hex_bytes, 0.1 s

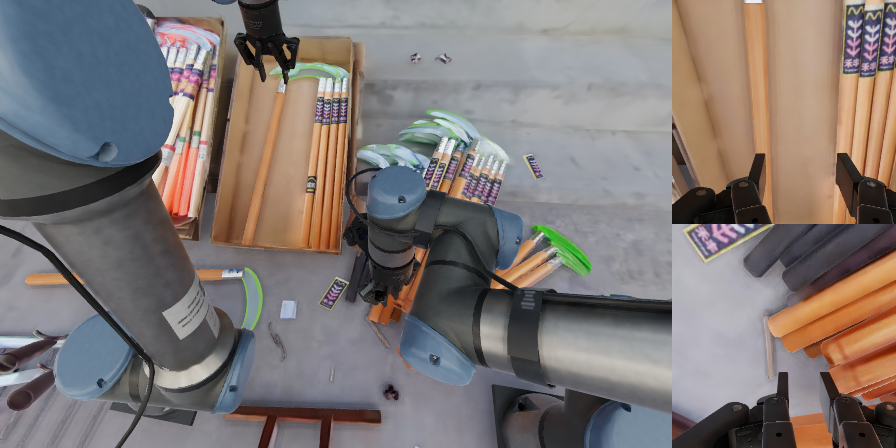R 108 612 209, 10 99 -13, 85 -1 53, 23. L -146 420 680, 1 100 9, 99 0 -16, 50. Camera 738, 0 84 54, 100 0 0

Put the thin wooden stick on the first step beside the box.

7D57B48D67FD7EA7E5BD68008008008008008006DD
